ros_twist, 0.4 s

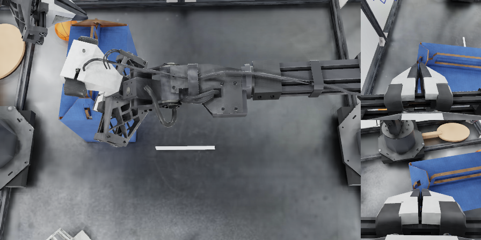R 31 158 224, 13 67 -73, 98 -20 0, 0. L 230 207 222, 10 -81 -57, -99 -12 1, 0. Camera -173 -7 781, 30 2 -95, 0 -100 -2

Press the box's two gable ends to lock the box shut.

right_twist: {linear: {x: -0.026, y: 0.000, z: -0.001}, angular: {x: 0.00, y: 0.00, z: 0.00}}
right_gripper: {position: 0.000}
left_twist: {linear: {x: 0.023, y: 0.000, z: -0.002}, angular: {x: 0.00, y: 0.00, z: 0.00}}
left_gripper: {position: 0.000}
